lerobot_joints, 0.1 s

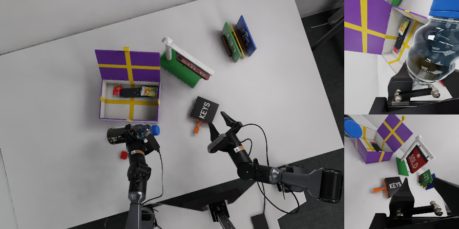R joints 64 77 -37 87 -48 -95, 287 -77 196, 91 18 -39, 38 -75 55, 61. L joints -18 75 -38 39 21 30, 330 244 124, 66 2 -75, -74 -15 -66, 66. Camera 223 105 1470, 10 -2 -99, -27 -96 -1
{"right_j1.pos": 64.1, "right_j2.pos": 76.8, "right_j3.pos": -36.9, "right_j4.pos": 87.1, "right_j5.pos": -48.4, "right_j6.pos": -95.1, "right_grip.pos": 61, "left_j1.pos": -18.4, "left_j2.pos": 75.3, "left_j3.pos": -38.2, "left_j4.pos": 38.9, "left_j5.pos": 20.9, "left_j6.pos": 30.0, "left_grip.pos": 66}

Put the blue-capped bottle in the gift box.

{"right_j1.pos": 64.1, "right_j2.pos": 76.8, "right_j3.pos": -36.9, "right_j4.pos": 87.1, "right_j5.pos": -48.4, "right_j6.pos": -95.1, "right_grip.pos": 62, "left_j1.pos": -20.4, "left_j2.pos": 79.9, "left_j3.pos": -49.3, "left_j4.pos": 37.4, "left_j5.pos": 32.5, "left_j6.pos": 39.8, "left_grip.pos": 25}
